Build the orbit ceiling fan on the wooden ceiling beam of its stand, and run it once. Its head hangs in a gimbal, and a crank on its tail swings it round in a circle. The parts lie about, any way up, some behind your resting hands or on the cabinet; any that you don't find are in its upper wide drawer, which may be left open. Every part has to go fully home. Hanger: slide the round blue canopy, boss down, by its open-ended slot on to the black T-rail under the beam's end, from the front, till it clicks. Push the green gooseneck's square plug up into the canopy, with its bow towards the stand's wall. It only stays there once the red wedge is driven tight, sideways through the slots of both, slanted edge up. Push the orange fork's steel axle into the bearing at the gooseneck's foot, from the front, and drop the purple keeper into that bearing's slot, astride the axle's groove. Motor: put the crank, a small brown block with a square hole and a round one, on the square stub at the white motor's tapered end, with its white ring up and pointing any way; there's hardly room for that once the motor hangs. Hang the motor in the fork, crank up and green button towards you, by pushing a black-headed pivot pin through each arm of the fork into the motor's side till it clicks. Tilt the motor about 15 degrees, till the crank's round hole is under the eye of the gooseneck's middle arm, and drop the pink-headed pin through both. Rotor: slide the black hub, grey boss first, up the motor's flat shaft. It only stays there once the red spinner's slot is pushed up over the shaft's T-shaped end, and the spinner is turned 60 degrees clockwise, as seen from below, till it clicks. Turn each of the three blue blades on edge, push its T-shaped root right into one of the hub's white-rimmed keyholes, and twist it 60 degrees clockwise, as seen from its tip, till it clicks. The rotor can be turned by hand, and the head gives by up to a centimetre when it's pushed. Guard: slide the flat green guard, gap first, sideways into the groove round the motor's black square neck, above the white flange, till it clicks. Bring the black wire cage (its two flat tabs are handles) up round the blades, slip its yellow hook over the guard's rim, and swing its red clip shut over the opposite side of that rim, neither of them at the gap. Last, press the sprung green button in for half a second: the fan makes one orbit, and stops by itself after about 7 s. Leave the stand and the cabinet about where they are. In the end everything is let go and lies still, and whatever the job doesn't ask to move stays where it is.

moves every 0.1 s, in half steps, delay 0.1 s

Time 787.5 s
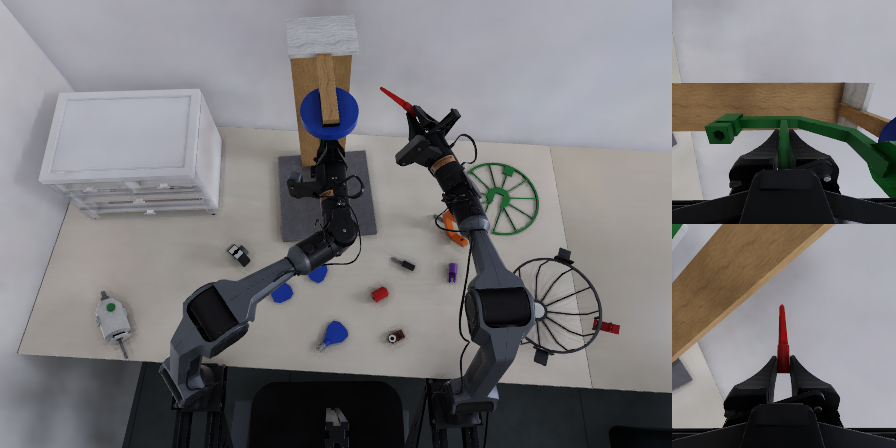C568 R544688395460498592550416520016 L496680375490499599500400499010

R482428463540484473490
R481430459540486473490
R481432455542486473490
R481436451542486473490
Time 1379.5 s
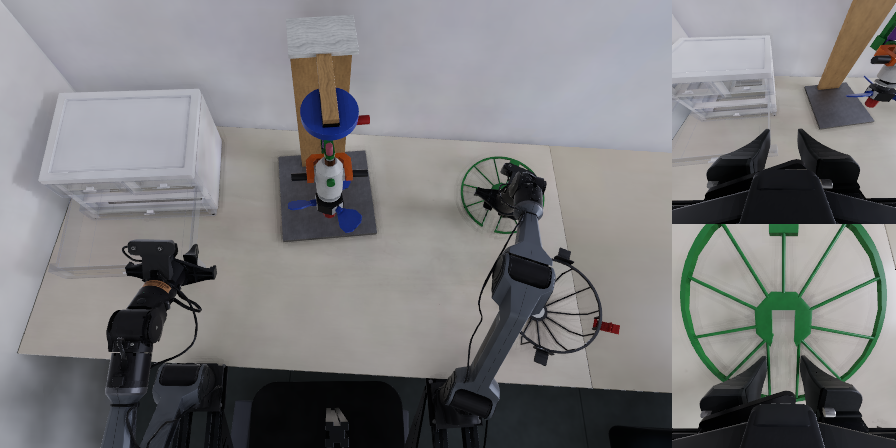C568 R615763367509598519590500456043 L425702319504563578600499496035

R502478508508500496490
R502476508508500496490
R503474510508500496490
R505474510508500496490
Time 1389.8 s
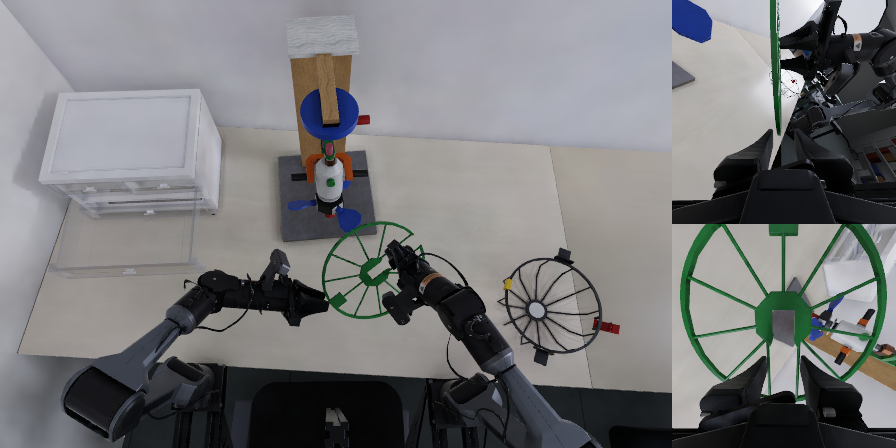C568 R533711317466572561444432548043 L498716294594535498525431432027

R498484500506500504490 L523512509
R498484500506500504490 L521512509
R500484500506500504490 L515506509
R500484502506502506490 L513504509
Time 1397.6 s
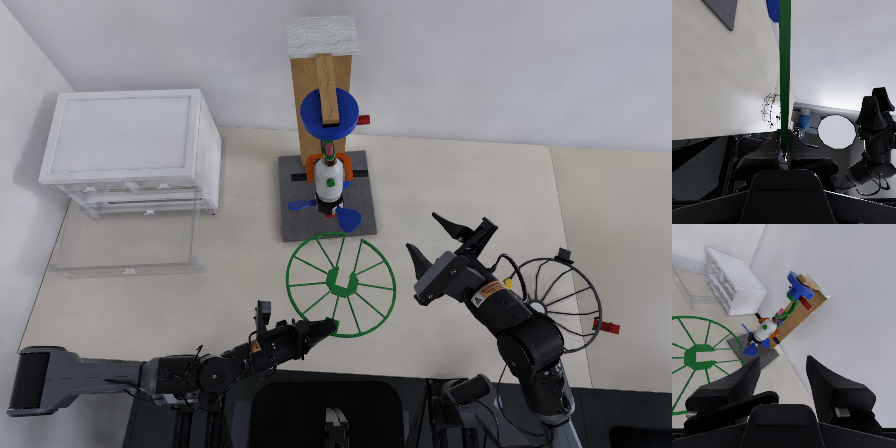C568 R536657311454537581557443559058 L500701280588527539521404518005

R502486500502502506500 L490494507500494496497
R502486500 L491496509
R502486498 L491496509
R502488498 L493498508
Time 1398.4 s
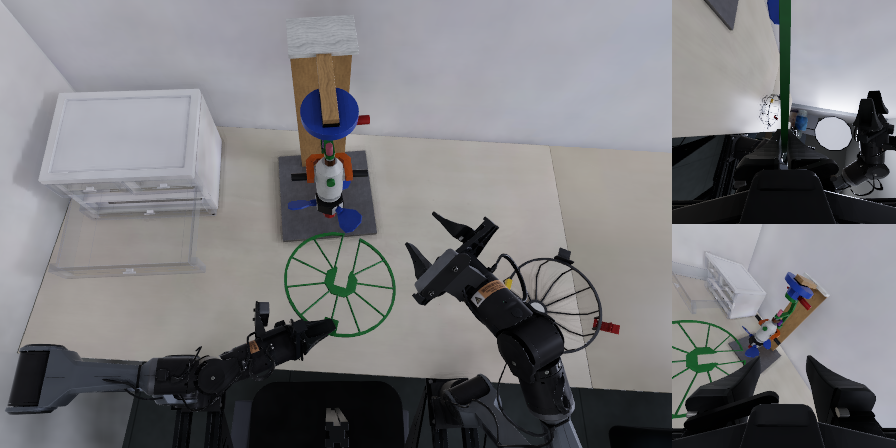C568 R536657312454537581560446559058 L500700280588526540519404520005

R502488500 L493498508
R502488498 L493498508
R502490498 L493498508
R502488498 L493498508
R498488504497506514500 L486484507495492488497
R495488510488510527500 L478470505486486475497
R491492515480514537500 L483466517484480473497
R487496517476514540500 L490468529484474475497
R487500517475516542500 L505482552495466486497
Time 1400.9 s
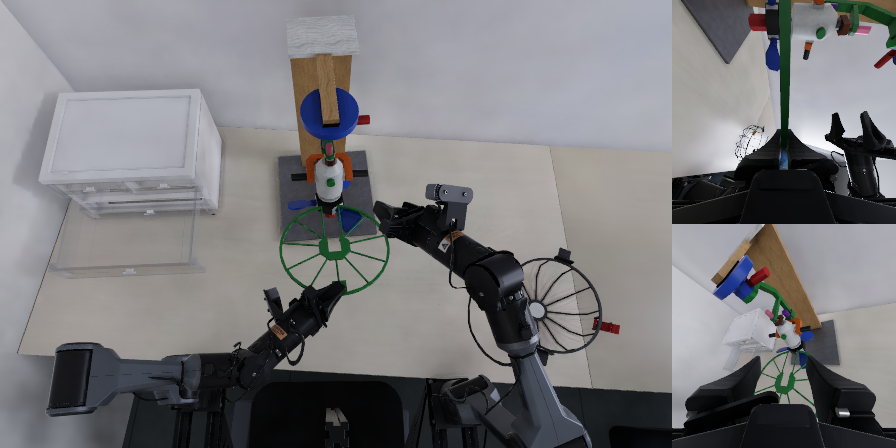C568 R525668328448551569579559516059 L504700299571519568499404528005

R493496522476522538500 L500494502
R493496522476522538500 L500494502
R494496524476524538500 L500494502
R494496524476524538500 L500494504
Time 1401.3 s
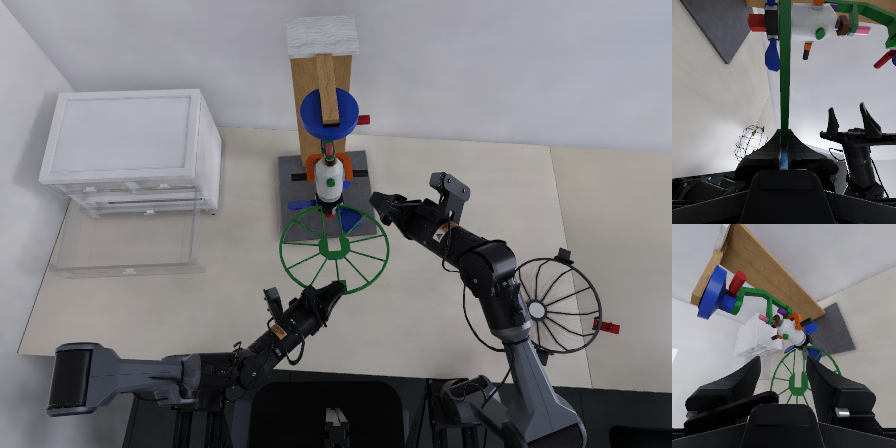C568 R523671331447553566567574495059 L504700299571519568499404528005

R494496524476524538500 L500494504
R496496524476524536500 L500494502
R496496526476524536500 L500494502
R496496526476524536500 L500494504
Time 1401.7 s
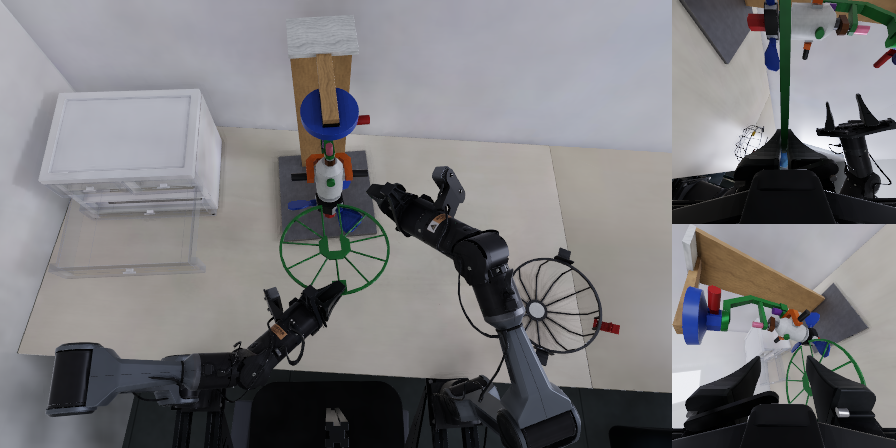C568 R521673334446554564553581476059 L504700299571519568499404528005

R496498524476524536500 L498494504
R496498524476524536500 L498496502
R498496524476526536500 L500496502
R498496526476526536500 L500494502
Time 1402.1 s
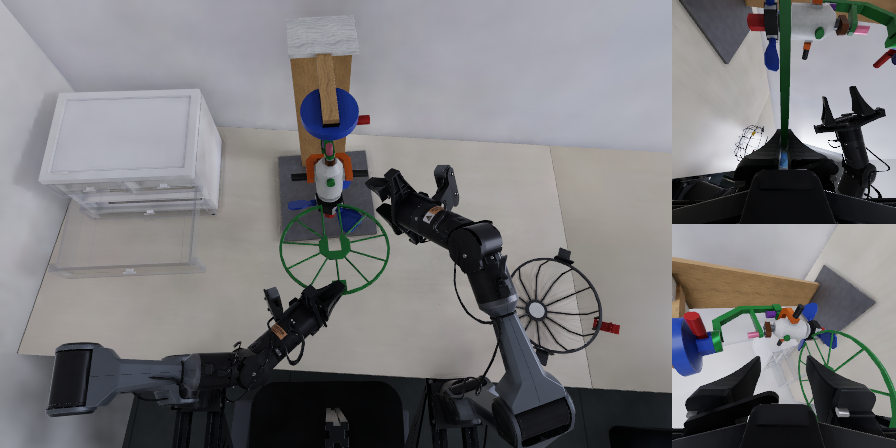C568 R520677337444556561534583456059 L504700299571519568499404528005

R498496526474526536500 L498496504
R498496526474526534500 L498496504
R498498526474526534500 L500496502
R498500524474526534500 L498496502
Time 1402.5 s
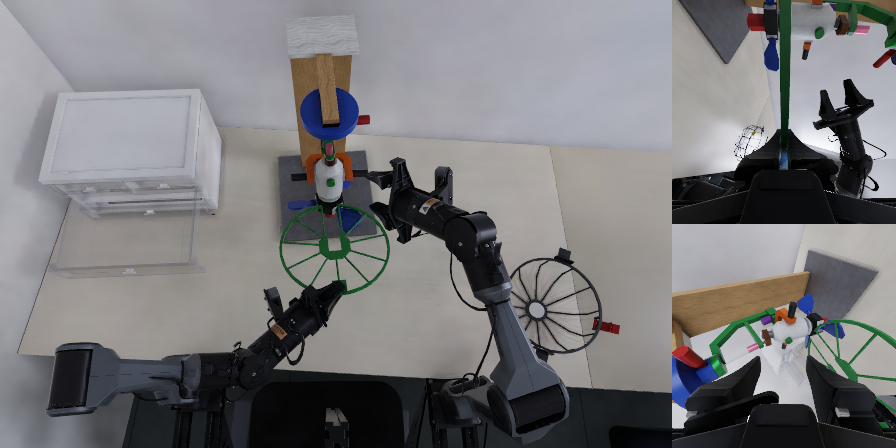C568 R518679341443557559513577438059 L504700299571519568499404528005

R499500522474526534500 L498496502
R500500524474526534500 L498496502
R500498526474526534500 L500496502
R500498526474528532500 L500496502
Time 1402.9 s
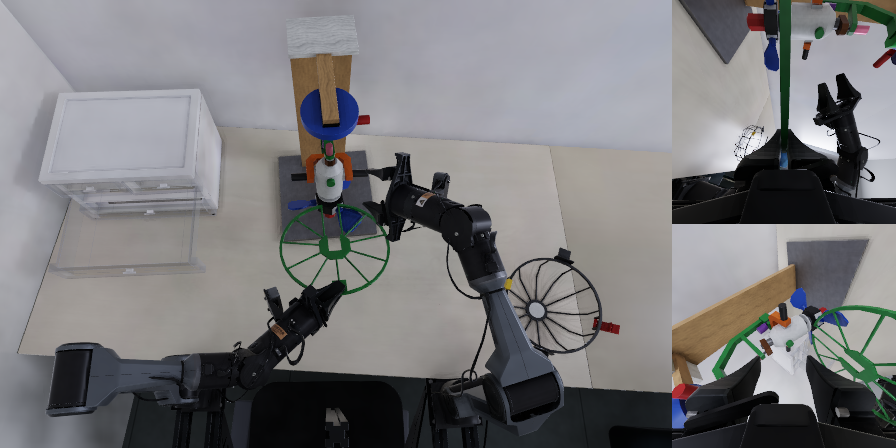C568 R517683345441558556489563423059 L504700299571519568499404528005

R500500524474528532500 L498496502
R499498522476526530500 L498496504
R499496522480522527500 L498496504
R501494520483520523500 L498496502
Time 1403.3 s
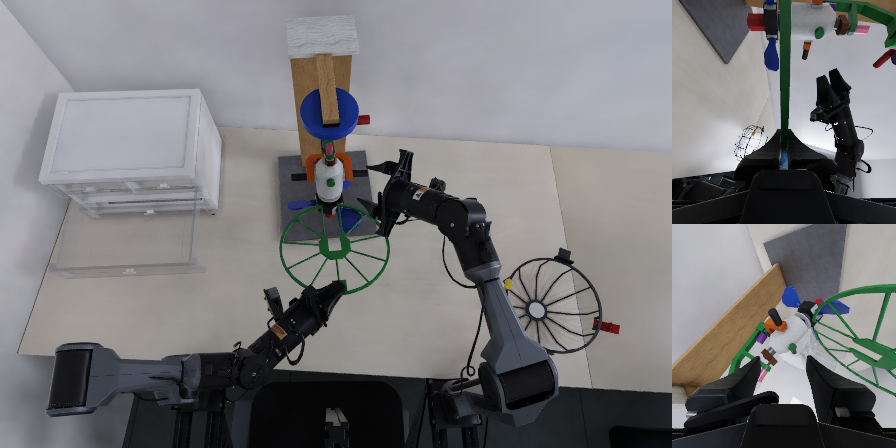C568 R516686348441559554470546417059 L504700299571519568499404527005

R503494518485520523500 L498496502
R503494518485520521500 L500496502
R503494520485520521500 L500496502
R503492516491514517500 L498496502
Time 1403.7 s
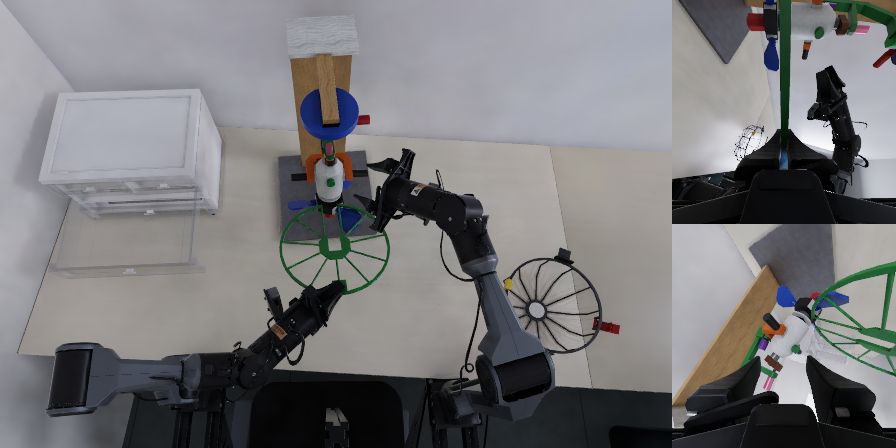C568 R516688350440560553458533415059 L504700299571519568499404527005

R505486512497510512500 L498496502
R506482508502506506500 L498496502
R506482508504504504500 L498496504
R506482506506504504500 L498496504
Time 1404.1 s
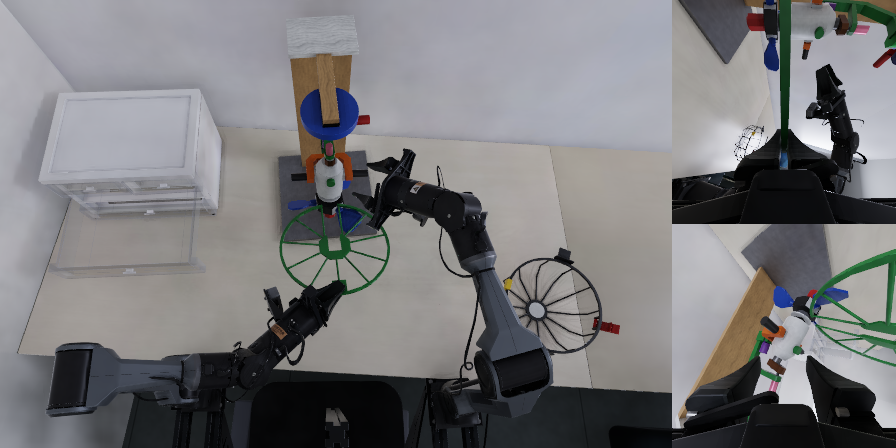C568 R515688350439559553455529416059 L504700299571519568499404527005

R506484506506504504500 L500496502
R506484506504504504500 L498496502
R506484506504504504500 L498496502
R506486504504504502500 L500496502
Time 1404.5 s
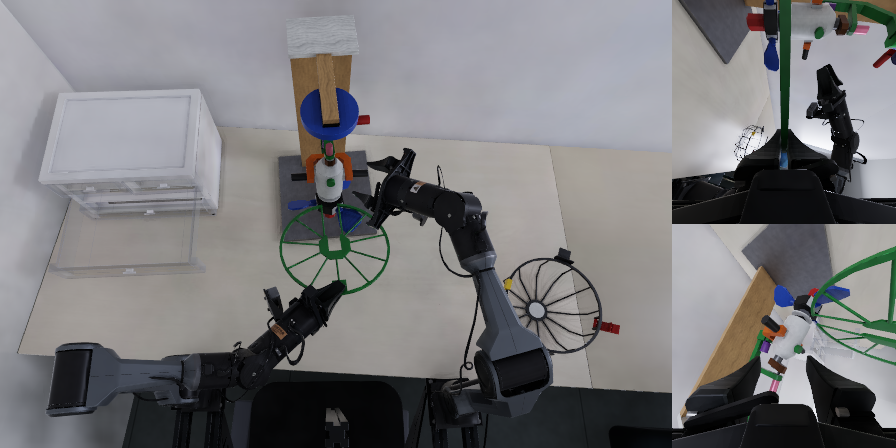C568 R515688351439559553454529416059 L504700299571519568499404527005

R506486504504504502500 L500496502
R506486504504504502500 L498496502
R506486504504504502500 L498496502
R506486504504502502500 L498496502
R506486504506502502500 L498496502
R506486504506502502500 L498496504
R506486504504504502500 L498496504
R506486504504504502500 L499496508
R506486504504504502500 L499496514
R506486504506502502500 L501494518502498500497
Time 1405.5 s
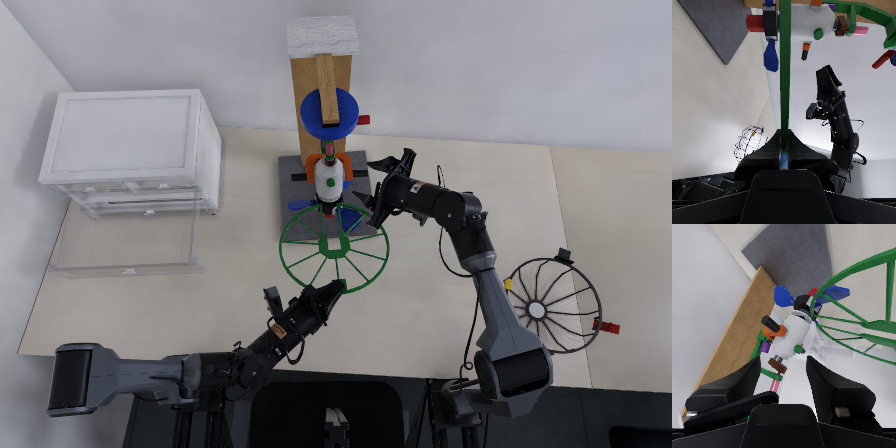C568 R515688351439559553454528416059 L504700300570519569499404527005

R506486504506502502500 L503496512
R506486504504504502500 L502498506
R506486504504504502500
R506486504504504502500
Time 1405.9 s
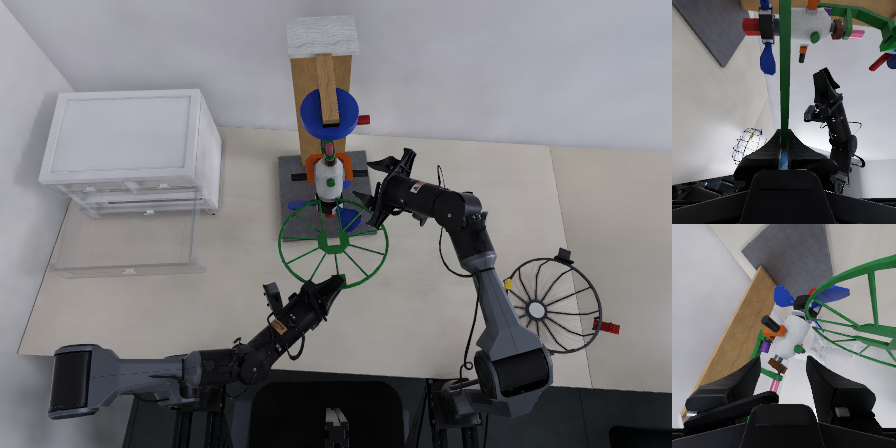C568 R515688351439559553454528416059 L504699302570518569499403526005

R506486504506502502500
R506486504506502502500
R506486504506504502500
R506486504504504502500
R506486504
R506486504
R506486504
R506486504
R506486504
R506486504
R506486504 L500500506
R506488502 L499502510
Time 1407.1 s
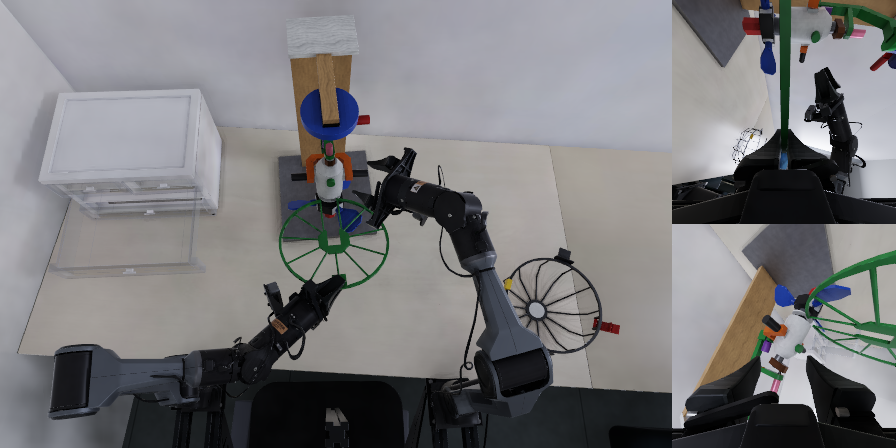C568 R516687351439558554453528416059 L504699302570518569499404526005

R504490502 L499504514
R502492500 L499504514
R502492500 L499506514
R502492500 L499506516
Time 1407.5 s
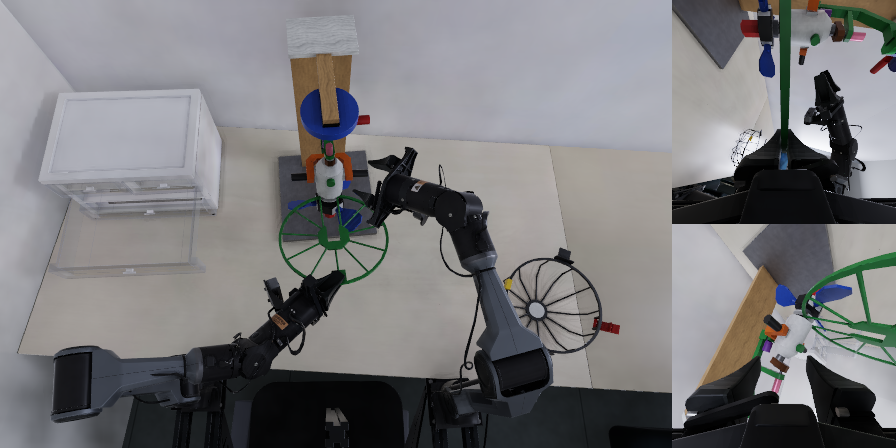C568 R516687351439558554453528416059 L504699304570518569498404526005

R502492500 L499508516
R502492500 L499508516
R502492498 L499506512
R502492498 L497506512502502500497
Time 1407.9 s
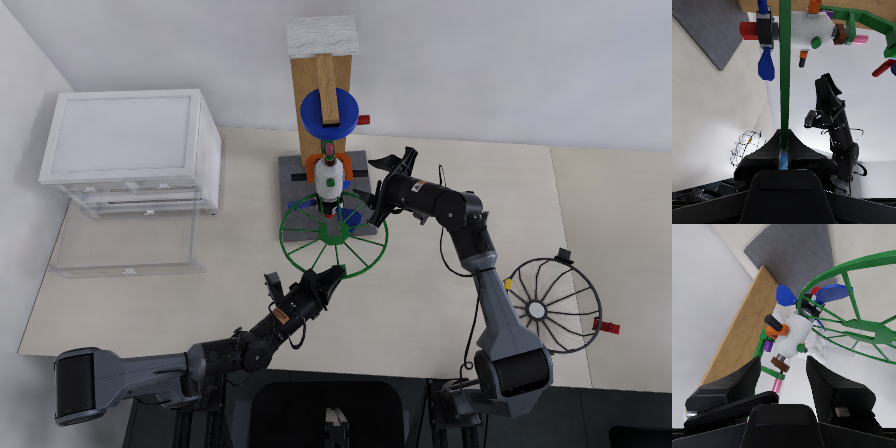C568 R516687351439558554453529417059 L504700307570518569498404527005

R502494498 L497508512
R502492498 L497508512
R502494498 L496508506
R502494498 L494506502
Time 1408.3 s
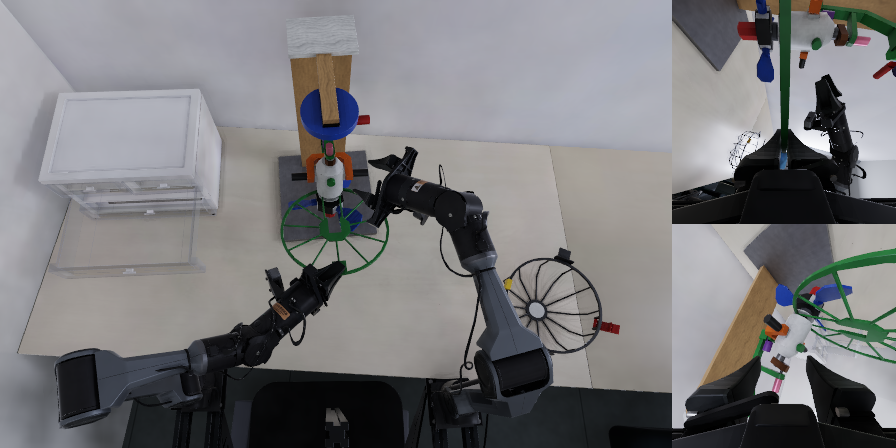C568 R516687351439558554453529417059 L504700309571517569497404527005

R502494498 L494506500
R502494498 L494506500
R502494498 L494506500
R502494498 L494506500
L494506500
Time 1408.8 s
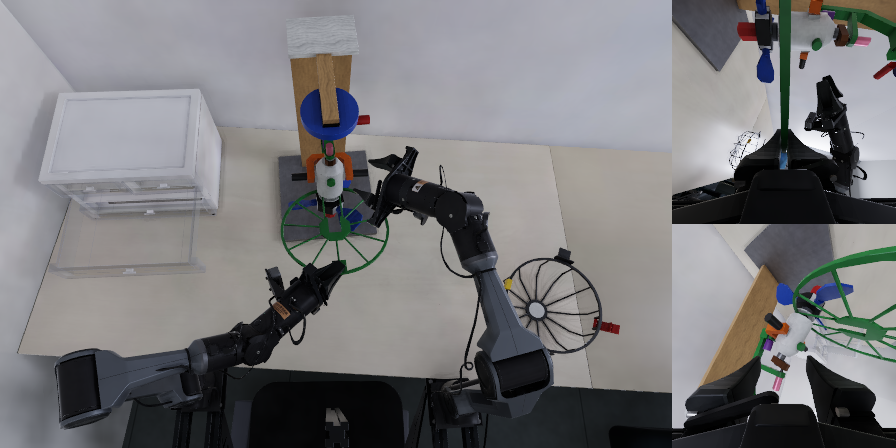C568 R516686351439557555453529417059 L504700309571517568498404527005

L494506500
L494506500
L494506500
L494506500
L496504500
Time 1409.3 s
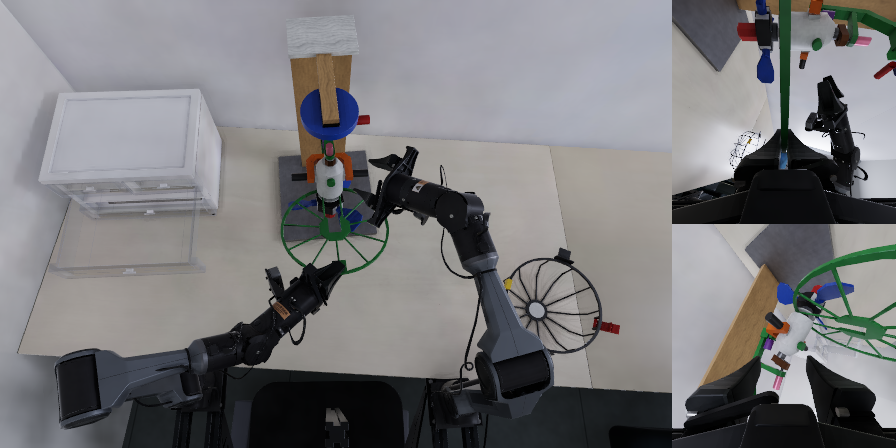C568 R516686351439557555452529417059 L504701309571517568498404526005

L496504500
L496504500
L496504500
L496504500
L496504500
L496502500
hold
L495502516
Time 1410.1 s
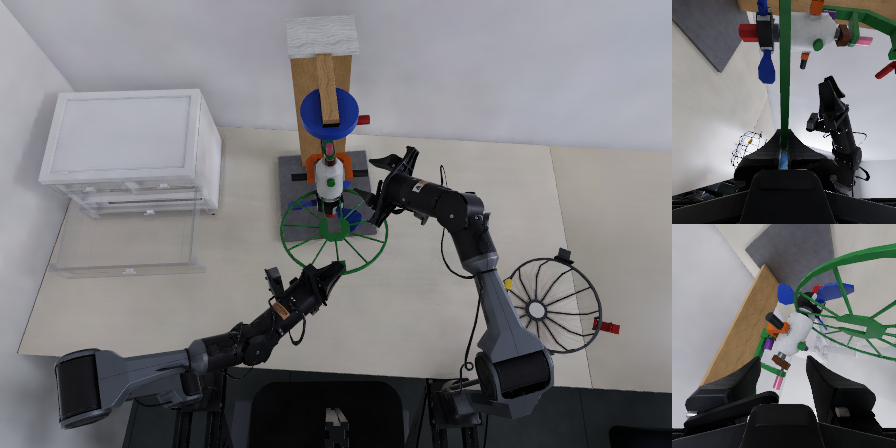C568 R516686351439557555452530417059 L504701309571518568499404526005

L494506532
L495510542
L497512542
L500508528
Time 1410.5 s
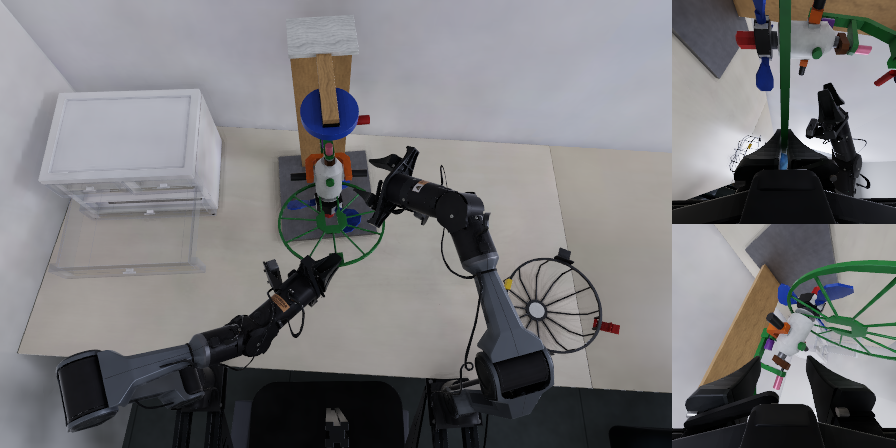C568 R516686351439557555452530417059 L503702315570517569498403525005

L501506524
L501504522
L501504524
L503500520
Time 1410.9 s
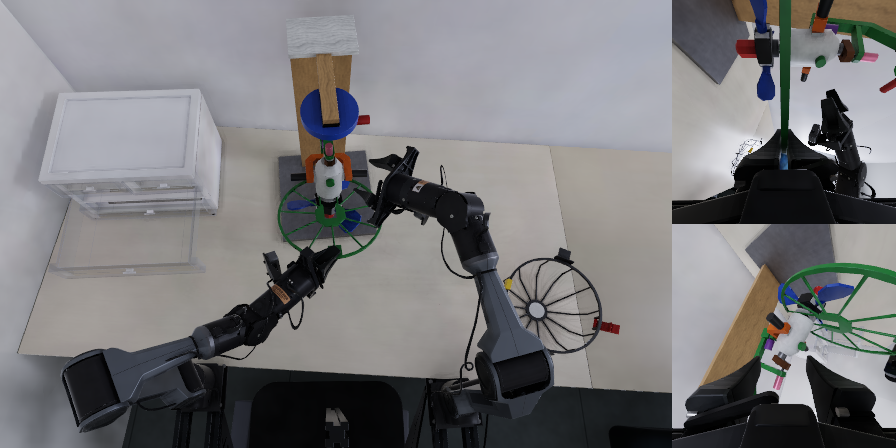C568 R516686351439557555452530417059 L502704319570518569500403525005

L503498514
L503496514
L503498516
L503498518
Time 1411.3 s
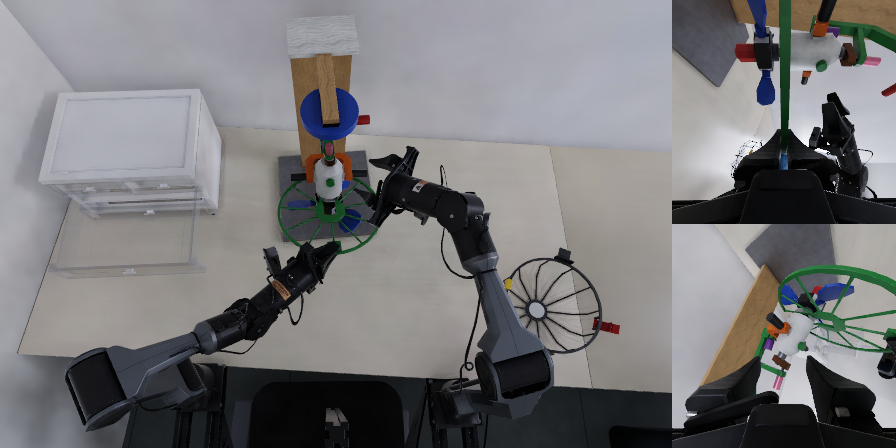C568 R516686351439557555452530417059 L502705321570518569500403525005

L503498516
L503496510
L502496506
L502496504
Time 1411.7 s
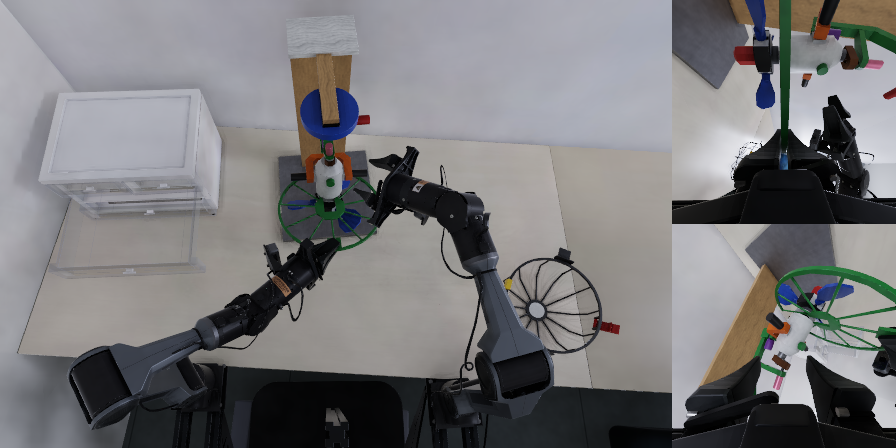C568 R516686351439557555452530417059 L502705323570518569500403525005

L502496504
L502496504
L502496504
L502496504
L502494504
L502496504
L502496504
L500496504
L500496502
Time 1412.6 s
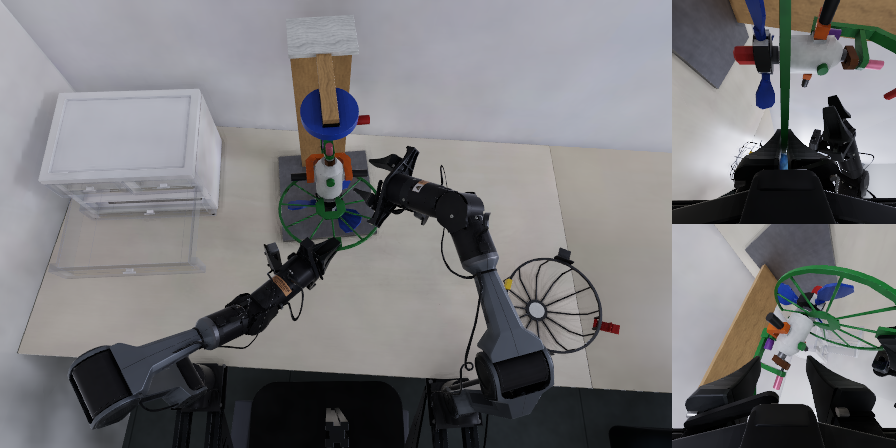C568 R516686351439557555452530417059 L502705324570518569499403526005

L500496502
L502496502
L502496502
L502496502
L502496502
L502496502
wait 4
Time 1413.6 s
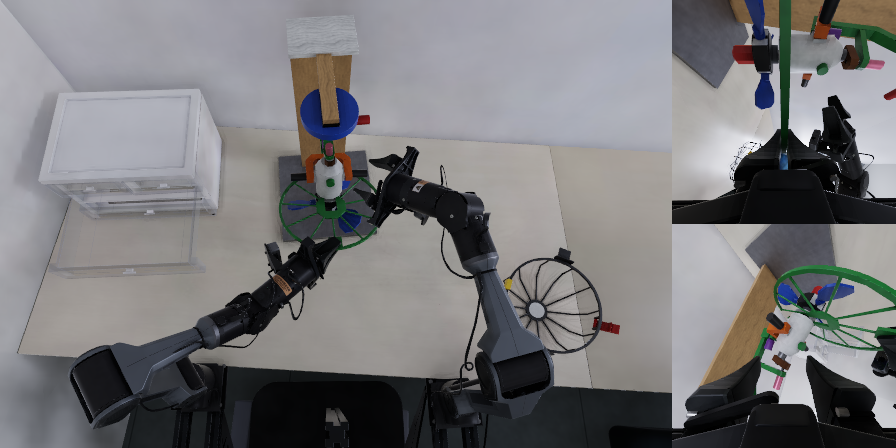C568 R516686351439557555452530417059 L502705324570518569499403526005

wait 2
L497502508
L495506516502502500497
L495508520
L497510520506504502497
L497510520506502502497
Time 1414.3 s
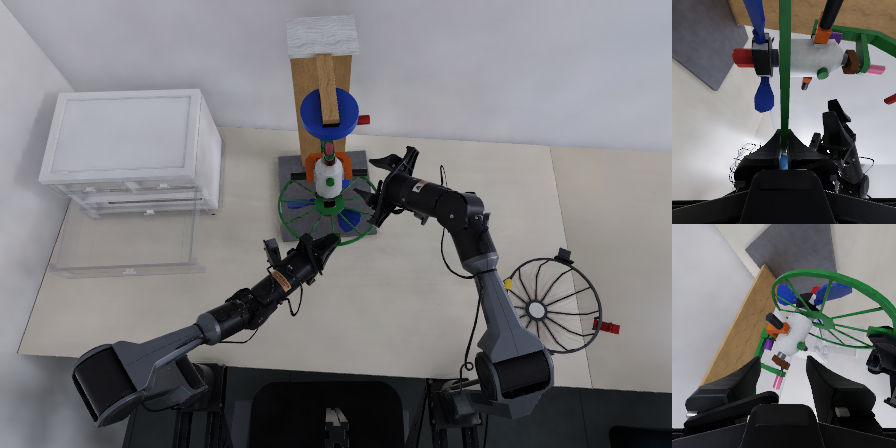C568 R516686351439557555452530417059 L502706326571518569499403526005

L497510520506502500497
L499508518
L497508518506500500497
L497506514
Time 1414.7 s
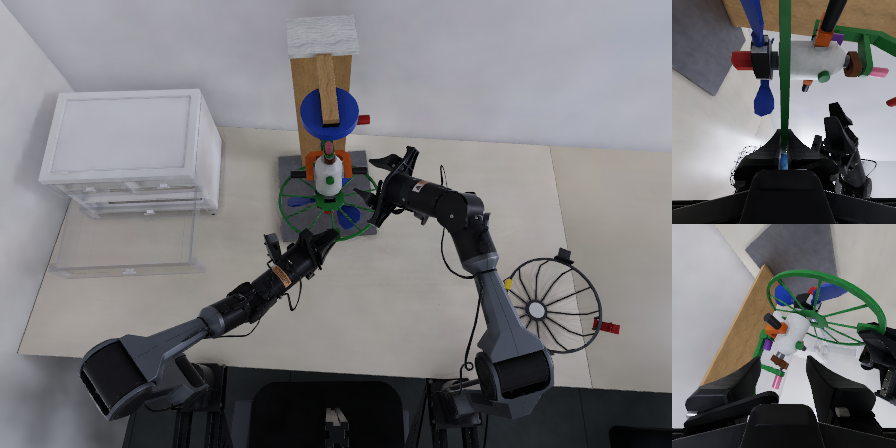C568 R516686351439557555452530417059 L501707330571516568499403523005

L497506516
L495506518504500500497
L497504516
L497504510
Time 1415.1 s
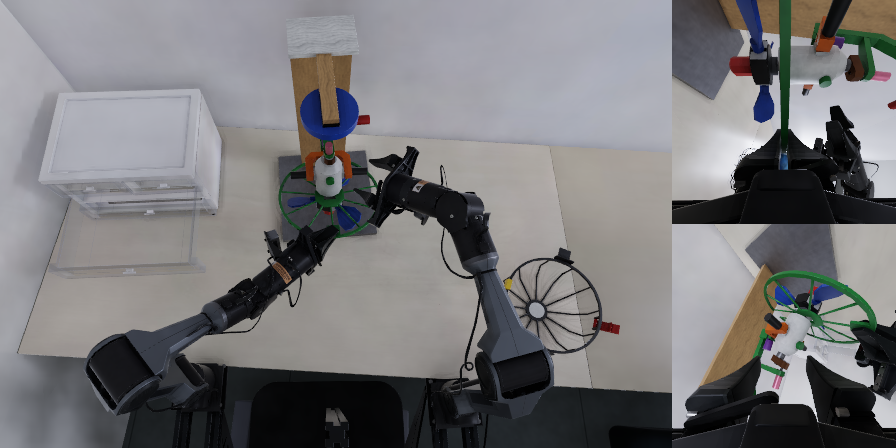C568 R516686351439557555452530417059 L501708332571515569500402521005

L498502504
hold
hold
hold
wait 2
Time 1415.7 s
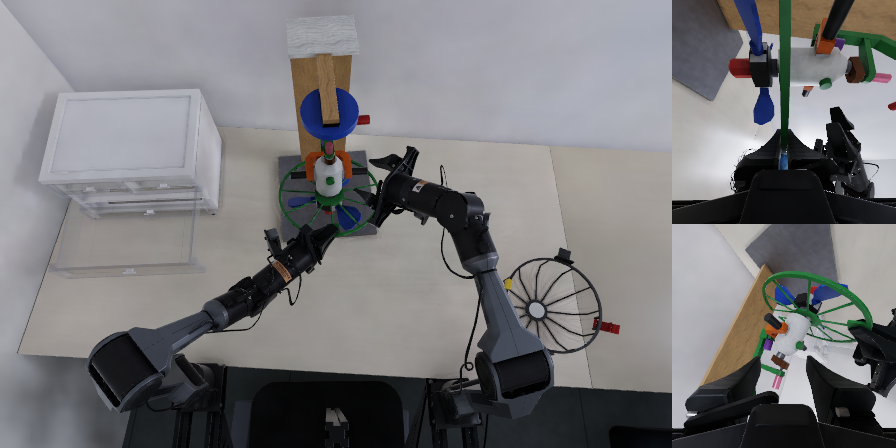C568 R516686351439557555452530417059 L501708332571514569499402521005

L497502510
L497504518502500500497
L497504516
L499502516
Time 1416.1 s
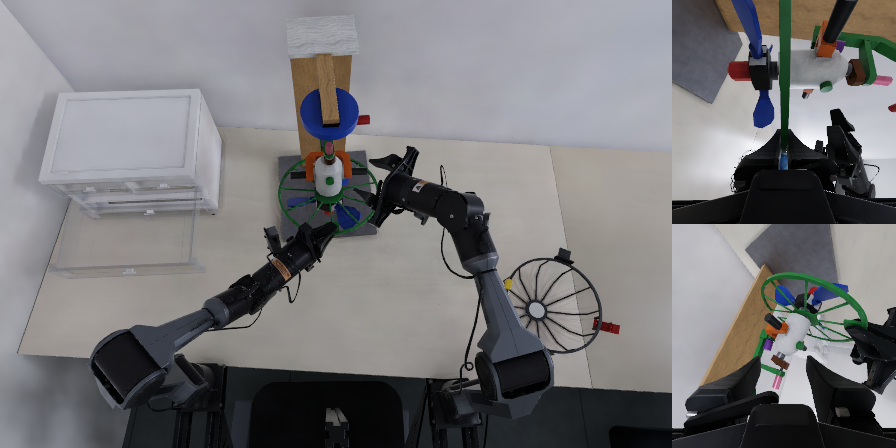C568 R516686351439557555452530417059 L501709334571514569499402520005

L499502516
L499502518502500500497
L499502518
L499502518
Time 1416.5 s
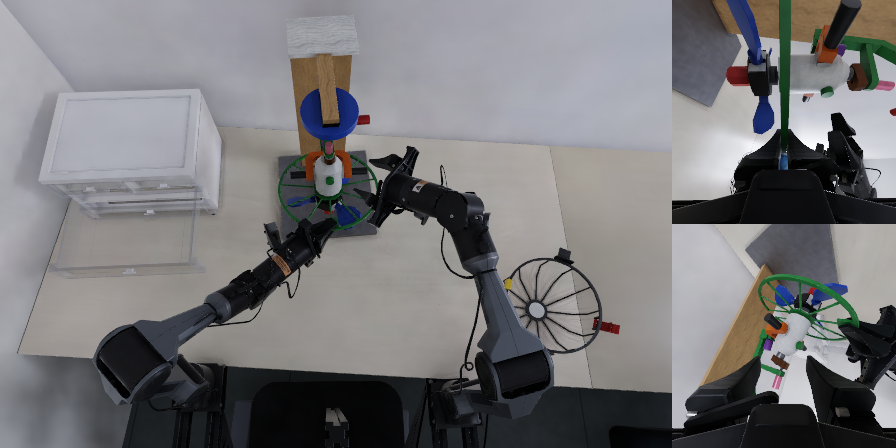C568 R516686351439557555452530417059 L501709337572513569500402519005

L497502518
L497500514
L497500512
L497500514
